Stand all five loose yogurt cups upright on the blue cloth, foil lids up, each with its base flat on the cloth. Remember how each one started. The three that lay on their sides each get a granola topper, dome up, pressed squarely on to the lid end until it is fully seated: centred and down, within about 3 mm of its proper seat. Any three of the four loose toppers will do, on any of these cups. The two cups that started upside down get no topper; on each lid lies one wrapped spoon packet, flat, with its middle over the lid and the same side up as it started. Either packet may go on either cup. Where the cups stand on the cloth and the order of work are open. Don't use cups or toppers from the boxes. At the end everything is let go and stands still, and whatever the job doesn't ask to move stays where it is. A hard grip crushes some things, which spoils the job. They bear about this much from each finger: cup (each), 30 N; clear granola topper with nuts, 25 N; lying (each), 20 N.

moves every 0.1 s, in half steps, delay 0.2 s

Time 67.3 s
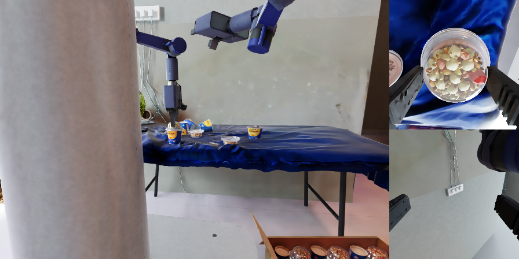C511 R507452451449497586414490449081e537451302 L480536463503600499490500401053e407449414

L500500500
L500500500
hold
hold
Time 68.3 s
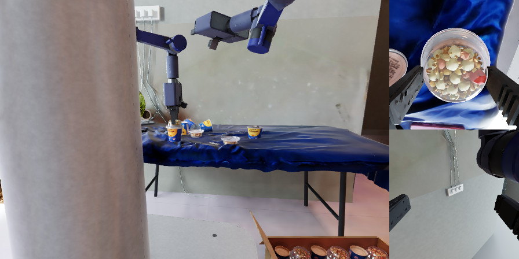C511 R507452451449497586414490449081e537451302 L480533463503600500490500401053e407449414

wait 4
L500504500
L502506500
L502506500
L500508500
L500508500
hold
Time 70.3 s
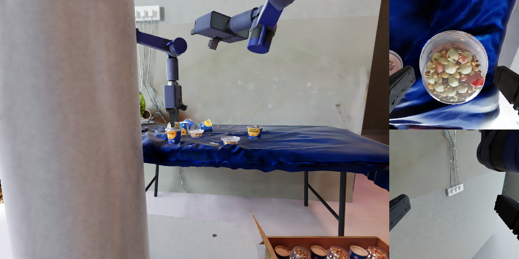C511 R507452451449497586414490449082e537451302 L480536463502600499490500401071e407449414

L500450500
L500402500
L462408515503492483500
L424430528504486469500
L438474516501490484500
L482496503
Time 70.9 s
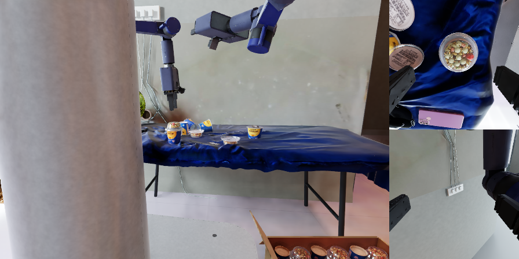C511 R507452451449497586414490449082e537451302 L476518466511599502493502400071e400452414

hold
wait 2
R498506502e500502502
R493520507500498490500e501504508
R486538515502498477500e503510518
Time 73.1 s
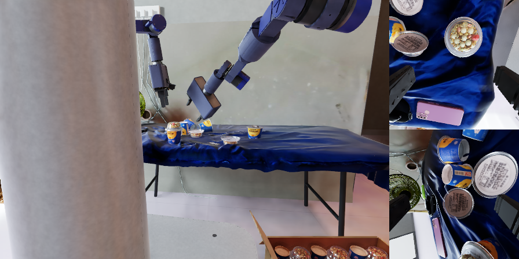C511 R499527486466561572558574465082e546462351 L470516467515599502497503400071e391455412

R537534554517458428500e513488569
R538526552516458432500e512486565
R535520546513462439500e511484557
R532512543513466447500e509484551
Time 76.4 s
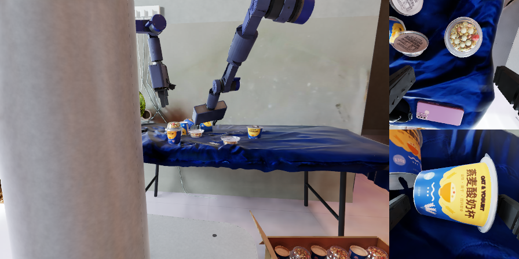C511 R515546516491567573594483528082e546446395 L470516467515599502497503400071e391455412

R499504506
hold
hold
hold
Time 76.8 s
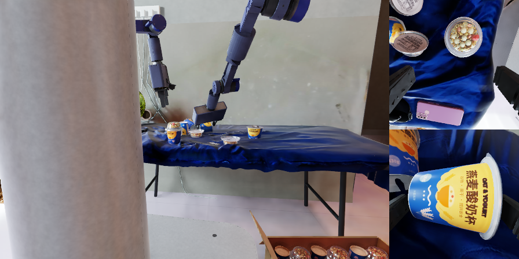C511 R515547517491567573595483528082e545443398 L470516467515599502497503400071e391455412

hold
R500500500500500500495 L500500500500500500510
R500500500500500500495 L500502500500500500510
R500500500500500500493 L500500500
R500500500500500500493
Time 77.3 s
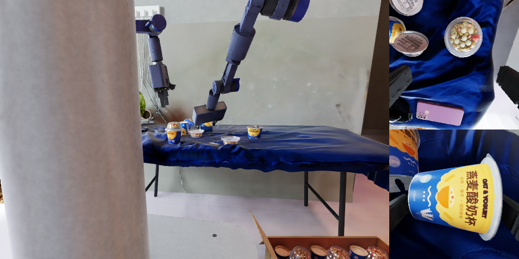C511 R515547517491567573595483528079e545443398 L470516467515599502497503400079e391455412

R500500500500500500493
R498500500500500500493
R498500500500500500493
R500500500500500500493
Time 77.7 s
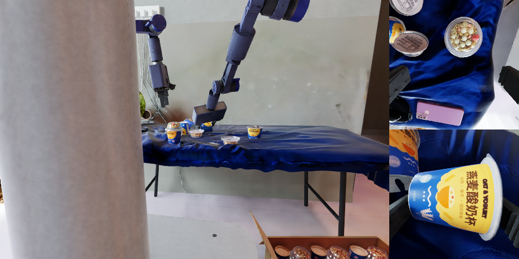C511 R515547517491567573595483528070e545443398 L470516467515599502497503400081e391455412

R502500500500500500493
R500500500500500500493
R500500500500500500493
R500500500500500500493
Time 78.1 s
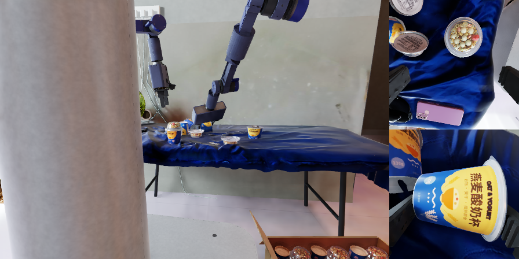C511 R514546517490567573594483528061e545443398 L470516467515599502497503400081e391455412

R500500500500500500495
R500500498500500500495
R500480500500500500506 L507488507499500496500
R500460500 L513476514498502490500
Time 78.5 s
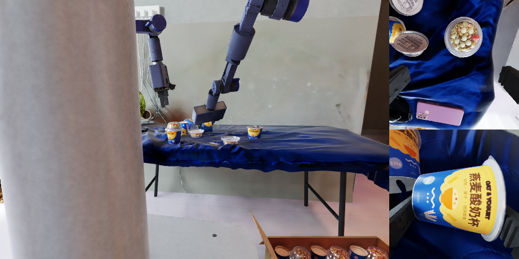C511 R514546517490567573594483528061e545444398 L470516467515599502497503400081e391455412

R499452494 L515472517498502488500
R497450492 L518468519498502490500
R497448492 L520468521498502490500
R497448492 L520466521496502489500
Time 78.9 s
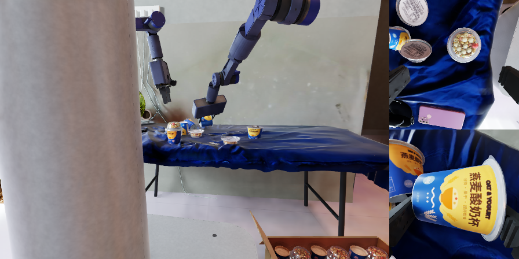C511 R514537517490567573595483528061e549449390 L473512469521598500495501400081e391454414

R491456485510490490500 L518468519496502489500
R488462478521480482500 L515472517498502490500
R487466476523478480500 L515474516498502490500
R487468474523478480500 L515474516498500490500
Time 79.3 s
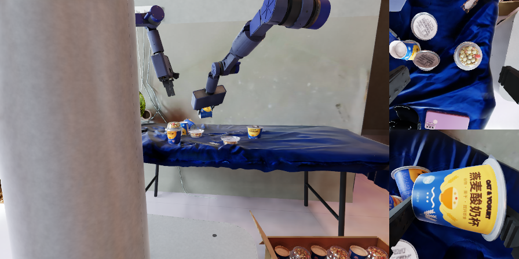C511 R513527515490564577592477531061e552454382 L477505473529596498494499400081e392453417

R487466474523478480500 L515472517496500491500
R487466474523478480500 L515472517496502489500
R487466474525478479500 L515472517498502488500
R487466474525478479500 L515474516498502490500
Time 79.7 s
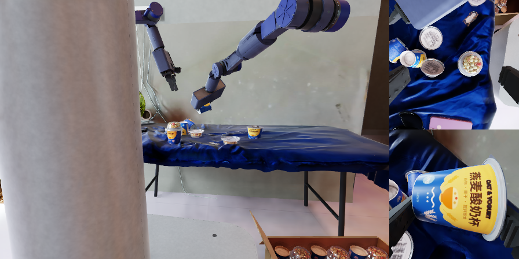C511 R511519510486551585581457540061e557459372 L480499476536593495493498400081e393451420

R487466474525478479500 L515472516498502490500
R487466474523478480500 L515472517498502488500
R485464474523476480500 L515474517496502489500
R485464474525476479500 L515472517496502491500
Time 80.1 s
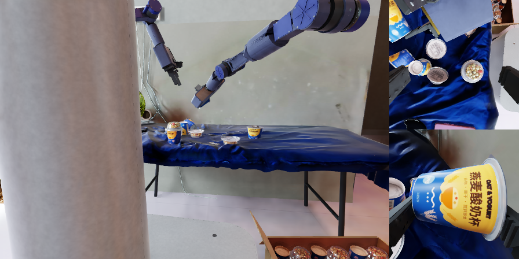C511 R508512505479538590565437542061e563461364 L483494480543590493491497400081e394449423

R487466476525478479500 L515472516498502490500
R487466474523478480500 L515472516498502488500
R487466474523478481500 L515472516498502490500
R487464474525478479500 L515472517496502491500
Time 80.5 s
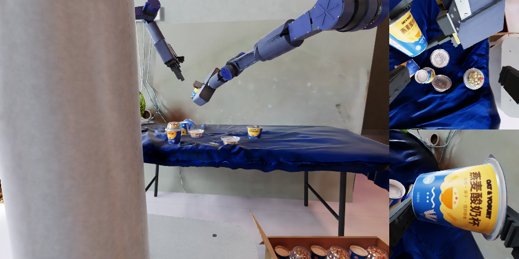C511 R505505500468526591547421539061e571462360 L486488483550586490489495401081e395447426

R487464474525478479500 L515472517496502489500
R485464474525476479500 L515472517498502488500
R487466474523478480500 L515474516498502490500
R485464474523478480500 L517472517498502490500
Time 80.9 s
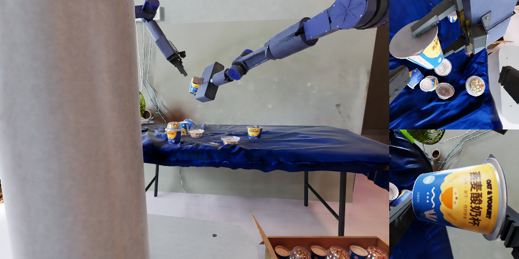C511 R503497494456515589528409529061e579462358 L490482487557581487487493401081e396445430

R487464474525478479500 L515472517496502491500
R487466474525478479500 L515472516496502489500
R491480483512486490500 L508482511499500494500
R497494496 L503494504
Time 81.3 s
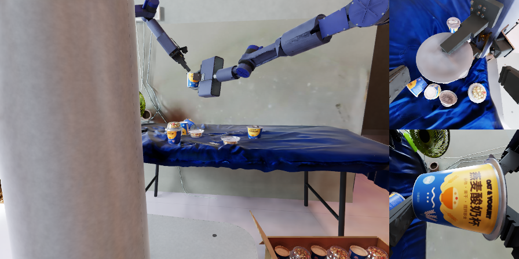C511 R500490489444508582509402515061e587460358 L493477490562577484485492401081e397442433

hold
hold
hold
hold
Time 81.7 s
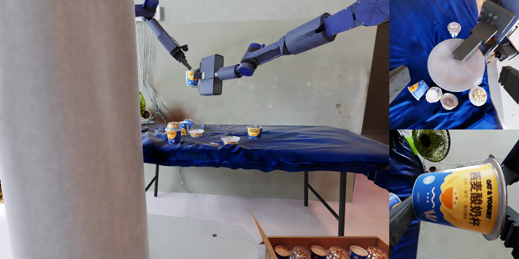C511 R499488488441507580505401512061e590460359 L494475491564575484485492401081e398441434

L506506497
L509510496504500499500
L509512496
L507510495502500502500
L508508497
L508508499
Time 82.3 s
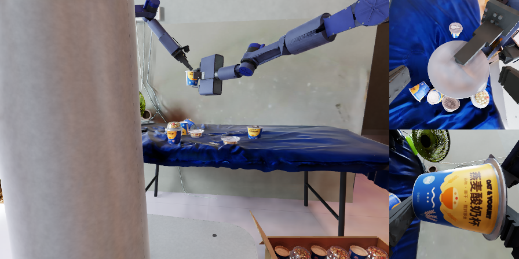C511 R499488488441507580505401512061e590460359 L495477491564576486485494401081e398442433

L508508499
L506508497
L506508497
L506506499
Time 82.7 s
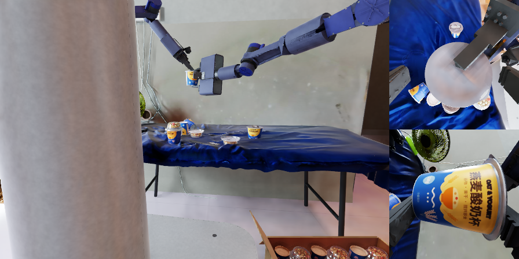C511 R499488488441507580505401512061e590460359 L497478490564576486485495401081e399442432

L504506499
L504506499
L504506499
L506506499
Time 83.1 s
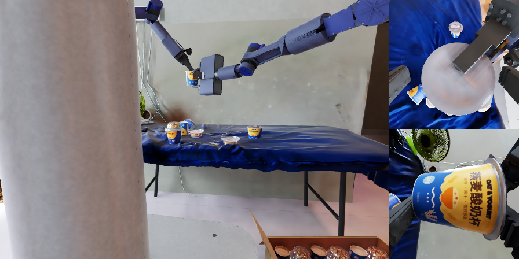C511 R499488488441507580505401512061e590460359 L498479490564576486485495401081e400442432

L506506499
L504506499
L504506499
L504506497
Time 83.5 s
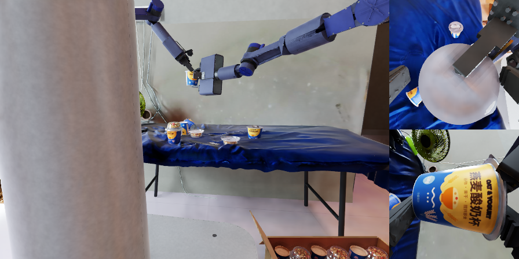C511 R499488488441507580505401512061e590460359 L499481490564576486485495401081e401442432

L504504497
L504504499
hold
hold
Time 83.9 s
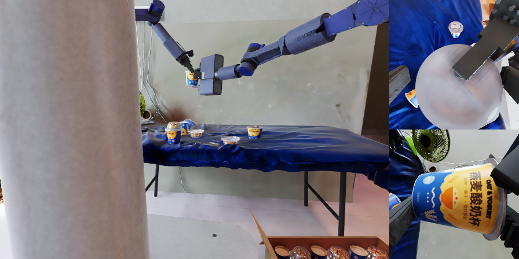C511 R499488488441507580505401512061e590460359 L500482489564576486485495401081e401442432

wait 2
L500500500500500500495
L500500500500500500495
L500500500500500500493
L500500500500500500493
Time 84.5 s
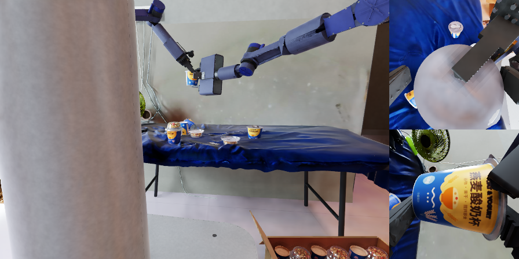C511 R499488488441507580505401512061e590460359 L500482489564576486485495401078e401442431

L500500500500500500493
L500500500500500500493
L500500500500500500493
L500500500500500500495
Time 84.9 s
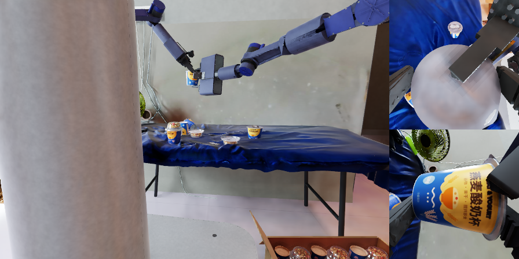C511 R499488488441507580505401512061e590460359 L500482489564576486485494401071e401442431

L500500500500500500495
L500500500500500500506
hold
hold
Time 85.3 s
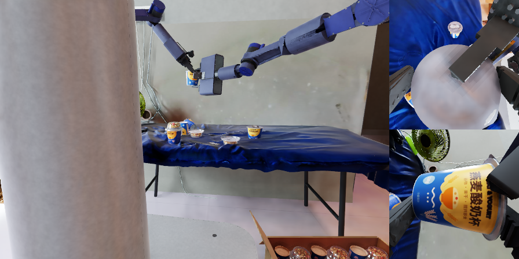C511 R499488488441507580505401512061e590460359 L500482489564576486485494401071e401442431

hold
R500500500500500500522
R500500500500500500522
R500500500500500500512
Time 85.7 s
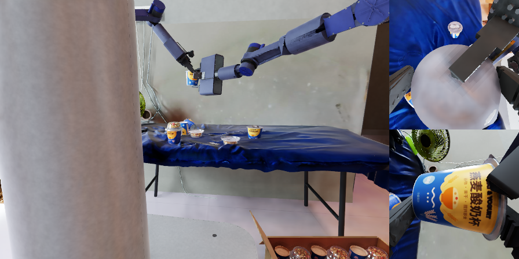C511 R499488488441507580505401512061e590460359 L500482489564576486485494401071e401442431

hold
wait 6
R525500473e521500470
R566496419e560494416
R570496404e568488406
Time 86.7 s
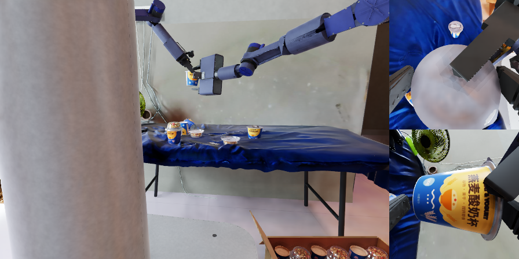C511 R500487487441506580506401512082e591459357 L500482489563576486485495401071e401442431

R533500449e536492453
R508500488
hold
hold
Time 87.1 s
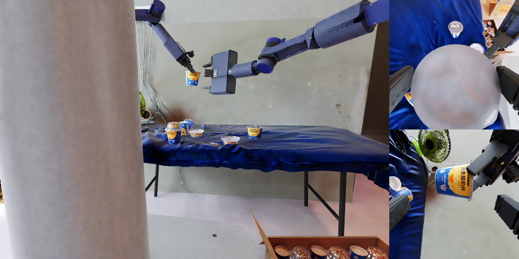C511 R509487473440507580505401512082e600458345 L500482489563576486485495401071e401442431

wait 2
L489516498500500498500e490510492
L461556489499498494500e464534472
L426602475499496492500e434560443
L395638459498494490500e411572417
L371654441501492492500e395572395
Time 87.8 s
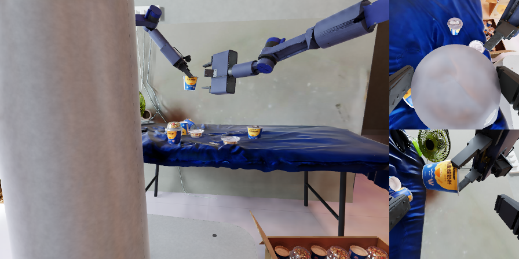C511 R509487473440507580505401512082e600458345 L495490488566574487485496401071e396446426

L356654425501492496500e389562382
L365632419502492500500e400544388
L385602428502494502500e417528404
L426562451e448512440
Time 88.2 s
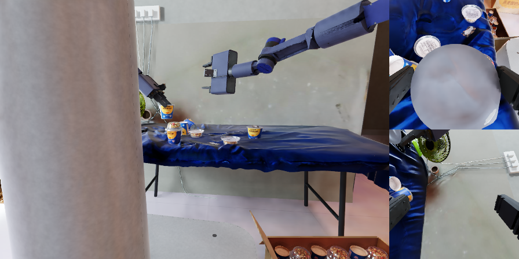C511 R509487473440507580505401512082e600458345 L468520475570571491489498401071e376460407

L469526477e479504475
L495504497
hold
hold
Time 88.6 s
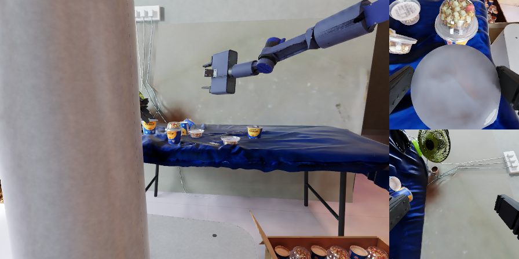C511 R509487473440507580505401512082e600458345 L455532466570571492491498400071e366463395

hold
L500502500
L500506500
L500508500
L500508498
L500506500
L500508500
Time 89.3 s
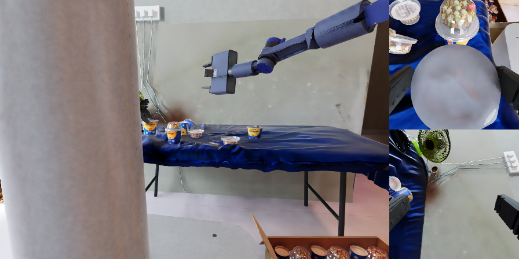C511 R509487473440507580505401512082e600458345 L455533467570571493491499400071e366463396

L500508500
L500506500500498500500
L500506500
L500508500
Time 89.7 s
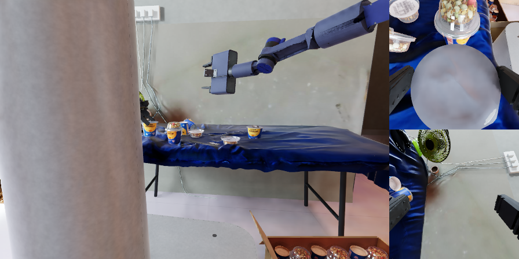C511 R509487473440507580505401512082e600458345 L455534467570571493491499400071e366463396

L500508500
L500508500
L502508500
L500508500
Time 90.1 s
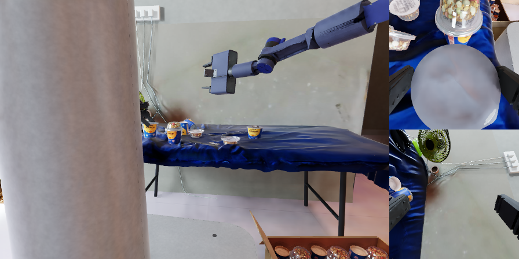C511 R509487473440507580505401512082e600458345 L455536467570571493492499400071e367463396

L500508500
L500508498
L500508500
L500506500
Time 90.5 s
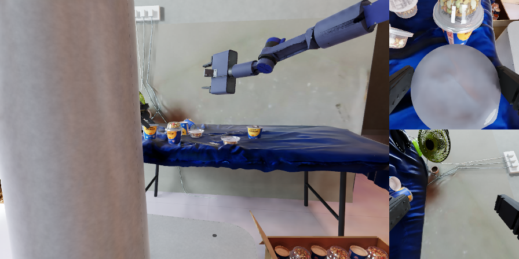C511 R509487473440507580505401512082e600458345 L455537467570571493492499400071e367463396

L500506500
L500508500
L500508500
L500506500
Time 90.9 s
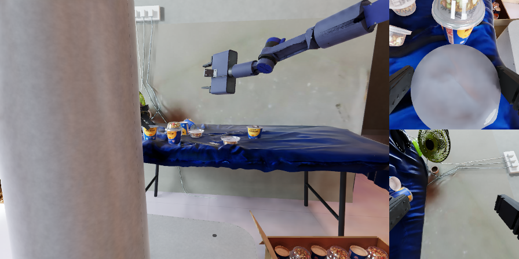C511 R509487473440507580505401512082e600458345 L455539466570571493492499400071e367463396

L500506500
L502506500
L500506500
L500506500
